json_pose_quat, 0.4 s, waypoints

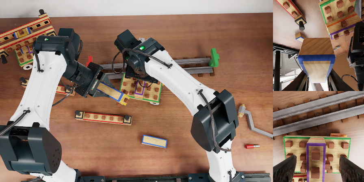R 380 1 143, 24 -5 -97, -22 -98 0, 67. L 290 119 222, -15 -62 -77, 83 -50 24, 31. Camera 31 29 898, 35 0 -94, -3 -100 -1
{"right": {"position": [0.380, 0.001, 0.143], "rotation": [0.011, 0.986, -0.110, 0.123], "gripper": 0.067}, "left": {"position": [0.290, 0.119, 0.222], "rotation": [0.256, 0.837, 0.428, -0.223], "gripper": 0.031}}

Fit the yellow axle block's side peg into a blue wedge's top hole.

{"right": {"position": [0.382, 0.002, 0.137], "rotation": [0.011, 0.986, -0.110, 0.124], "gripper": 0.068}, "left": {"position": [0.291, 0.119, 0.221], "rotation": [0.255, 0.837, 0.429, -0.225], "gripper": 0.000}}
